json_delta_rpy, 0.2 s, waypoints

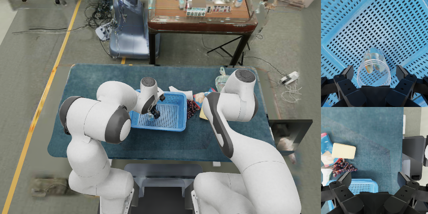R 334 -254 323, 3 1 -100, -100 3 -2, 85. L 445 94 84, -2 1 -100, -67 -74 1, 80. Camera -99 13 1192, 47 2 -88, 5 -100 1

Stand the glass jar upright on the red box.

{"left": {"position": {"x": 4.9, "y": -1.4, "z": 4.8}, "rotation": {"roll": -0.2, "pitch": -0.9, "yaw": 0.1}}}
